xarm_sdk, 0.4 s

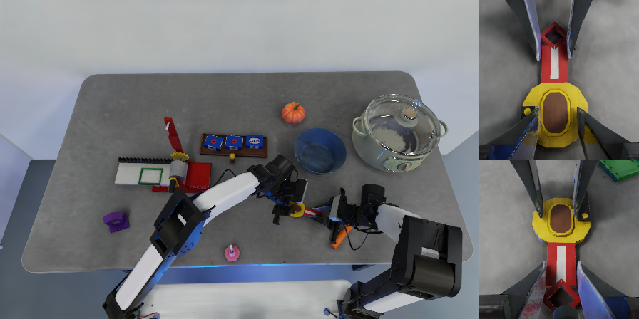R 274 -244 15, 28 70 -66, 93 -36 1, 25. L 296 -178 21, -14 -56 -82, -93 35 -7, 32. Camera -2 3 914, 47 -1 -88, -3 -100 0
right.set_servo_cartesian([274.3, -244.2, 15.3, 179.4, -49.0, 69.4])
right.set_gripper_position(244)
left.set_servo_cartesian([295.7, -177.7, 21.5, -174.9, -34.8, -113.3])
left.set_gripper_position(306)

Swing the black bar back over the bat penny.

right.set_servo_cartesian([273.3, -245.5, 13.4, 179.6, -48.3, 69.0])
right.set_gripper_position(0)
left.set_servo_cartesian([306.9, -162.4, 59.1, -176.4, -35.5, -97.8])
left.set_gripper_position(386)
